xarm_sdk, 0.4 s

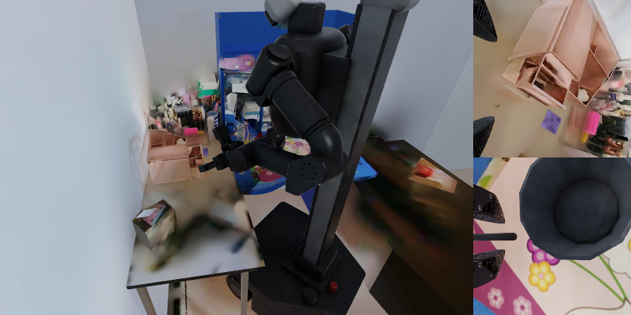R 157 -70 18, -2 27 -96, -100 -9 0, 36. L 270 240 114, 80 -10 -59, -14 -99 -2, 92. Camera -418 845 795, 54 -61 -58, -75 -66 0
right.set_servo_cartesian([156.6, -70.0, 17.9, -179.9, 15.7, -84.7])
right.set_gripper_position(327)
left.set_servo_cartesian([269.6, 240.2, 113.6, -178.2, -54.0, -9.4])
left.set_gripper_position(850)

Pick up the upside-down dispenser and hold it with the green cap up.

right.set_servo_cartesian([161.7, -73.8, 38.3, -178.5, 17.5, -87.1])
right.set_gripper_position(611)
